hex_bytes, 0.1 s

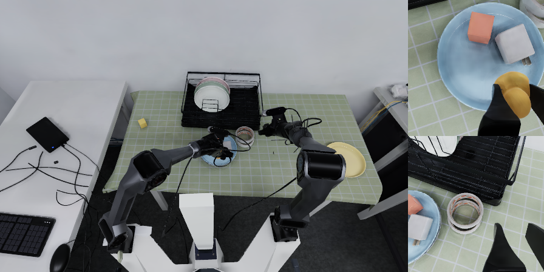R 263 825 590, -18 75 63, 96 0 27, 35. L 40 896 502, 15 93 34, 93 -2 -36, 36. Camera 978, -2 83 55, 100 3 0

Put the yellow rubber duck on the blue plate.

800800800800800800A2F7EA80483C800800800FFF
